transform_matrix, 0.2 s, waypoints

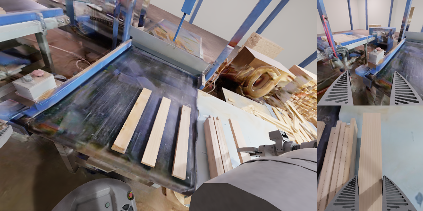R 84 -759 110, 32 -19 -93, -52 -85 -1, 67. L 350 253 194, 93 -2 -38, -2 -100 0, 119. Base. Head -29 51. Camera 68 -4 613, 54 -48 -69, -35 -87 33
right matrix: 0.790 -0.522 0.321 0.084 -0.486 -0.853 -0.190 -0.759 0.373 -0.006 -0.928 0.110; gripper: 0.067
left matrix: 0.377 -0.020 0.926 0.350 -0.005 -1.000 -0.020 0.253 0.926 0.003 -0.377 0.194; gripper: 0.119
base: 0.000 0.000 0.000
head: -0.500 0.885

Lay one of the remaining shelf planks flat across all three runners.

right matrix: 0.792 -0.521 0.319 0.083 -0.484 -0.854 -0.192 -0.761 0.372 -0.002 -0.928 0.111; gripper: 0.027
